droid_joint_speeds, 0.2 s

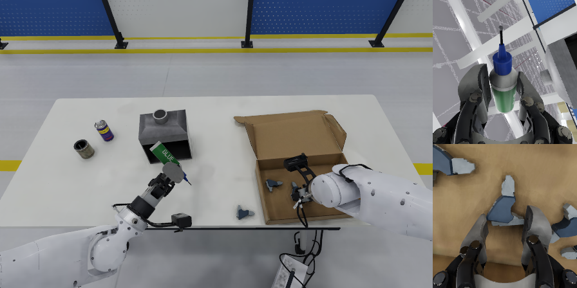R joints -12 -43 -16 -86 1 24 37, 475 -238 15, 33 11 -94, 32 -95 0, 46. L joints 25 -33 21 -101 161 25 -49, 465 151 213, 81 -57 11, 40 41 -82, 34. Camera 145 25 774, 58 2 -81, 1 -100 -2

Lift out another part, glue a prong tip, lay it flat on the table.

[0.10, 0.41, 0.11, -0.37, 0.08, -0.28, -0.14, 0.99, 0.00, 0.00, 0.00, 0.00, 0.00, 0.00, 0.00, 1.00]
